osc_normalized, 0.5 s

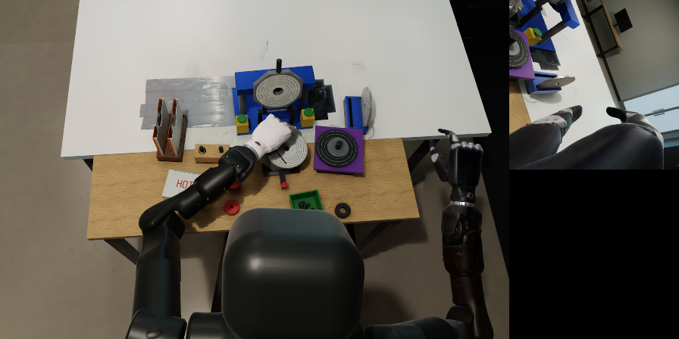R 493 -381 257, 86 45 -26, 42 -30 86, 26, tips -19 84 181, -20 129 191, -27 87 128, -44 92 126, -64 97 121. L 547 -33 94, 29 -32 -90, 68 -59 43, 25, tips -2 103 163, -4 153 169, 13 111 115, 30 104 112, 46 110 111. Camera -16 42 1180, 40 1 -92, 5 -100 1

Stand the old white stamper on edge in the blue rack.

[0.000, 0.000, 0.000, 0.000, 0.000, 0.000, 0.38, 0.000, 0.000, 0.000, 0.000, 0.000, 0.000, 0.000, 0.000, 0.000, 0.000, 0.000, 0.000, 0.000, 0.000, 0.000, -0.083, -0.076, 0.000, 0.001, -0.001, -0.002, 0.31, 0.000, 0.000, 0.000, 0.000, 0.000, 0.000, 0.000, 0.000, 0.000, 0.000, 0.000, 0.000, 0.000, 0.000, 0.000]
